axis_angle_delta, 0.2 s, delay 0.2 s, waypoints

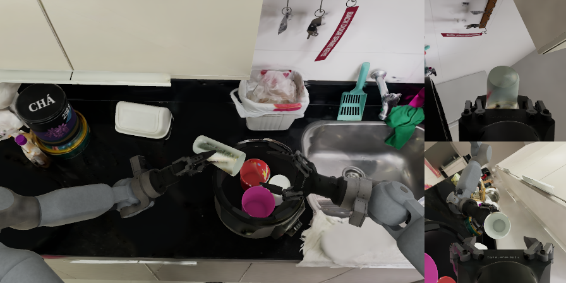R 398 -111 530, 30 95 -8, 52 -9 85, 90. L 440 9 517, 27 -84 47, -38 35 85, 57. Camera 29 10 1308, 49 1 -87, 5 -100 2

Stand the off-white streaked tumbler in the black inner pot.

right position: -0.2 0.8 0.0; rotation: 0.97 -0.13 0.22 2.0; gripper: 9.0
left position: 0.0 -0.2 0.2; rotation: -0.72 0.66 0.18 2.4; gripper: 3.6
